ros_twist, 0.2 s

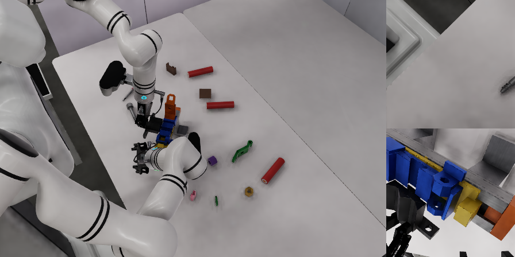R 223 -18 65, -20 64 -74, -36 -75 -55, 46. L 295 69 89, -9 11 -99, 72 69 1, 14. Camera 115 -540 935, 29 50 -82, 86 -51 0

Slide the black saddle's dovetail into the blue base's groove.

right_twist: {linear: {x: 0.000, y: 0.000, z: 0.000}, angular: {x: 0.00, y: 0.00, z: 0.00}}
right_gripper: {position: 0.045}
left_twist: {linear: {x: 0.010, y: -0.008, z: 0.000}, angular: {x: 0.01, y: 0.00, z: 0.02}}
left_gripper: {position: 0.000}
